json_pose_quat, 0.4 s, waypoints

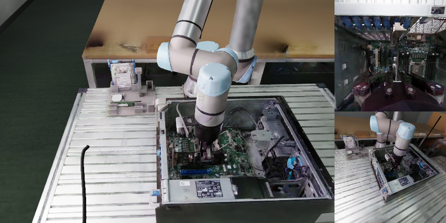R 457 -56 108, -1 0 -100, -100 -3 1, 16. Camera 981 -187 764, -75 3 -66, 3 100 0
{"arm": {"position": [0.457, -0.056, 0.108], "rotation": [0.004, 0.716, -0.698, -0.002], "gripper": 0.016}}

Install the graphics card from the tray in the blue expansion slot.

{"arm": {"position": [0.456, -0.069, 0.080], "rotation": [0.011, 0.715, -0.699, -0.006], "gripper": 0.000}}
